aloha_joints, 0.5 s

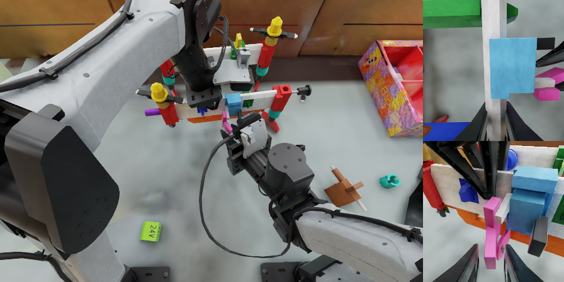R joints 24 82 10 57 -6 -1, 315 -42 112, 84 49 -24, 50 -87 0, 27. L joints -23 115 106 -71 14 60, 375 -5 149, 7 -28 -96, -99 -9 -4, 16. Camera 80 6 553, 43 -1 -90, -3 -100 0
[-0.403, 2.008, 1.847, -1.230, 0.237, 1.056, 0.16, 0.410, 1.424, 0.182, 0.996, -0.112, -0.026, 0.27]

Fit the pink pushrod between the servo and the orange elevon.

[-0.403, 2.008, 1.847, -1.230, 0.237, 1.056, 0.00, 0.407, 1.414, 0.182, 1.013, -0.114, -0.030, 0.28]
